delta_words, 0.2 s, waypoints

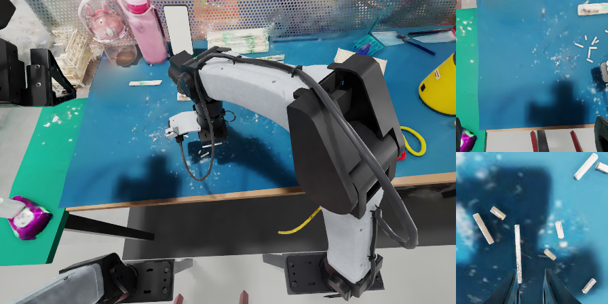R -43 505 282, -4 100 5, -25 -6 97, 20. L -282 242 208, -3 89 45, 100 1 4, 98. Camera 543, 0 91 42, 100 0 0

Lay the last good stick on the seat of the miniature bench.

R left 2 down 5 near 4 tipnear 1 L right 0 open 1
